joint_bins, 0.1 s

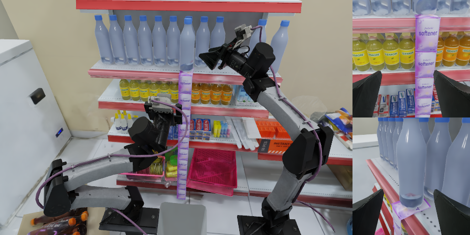R joints 24 90 100 14 -31 14, 382 4 967, 50 79 36, 85 -53 -2, 72. L joints -58 42 36 37 -49 24, 245 142 812, 94 -8 34, -8 -100 0, 74. Camera -376 61 1228, 79 7 -61, 8 -100 0

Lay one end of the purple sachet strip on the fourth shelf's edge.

done
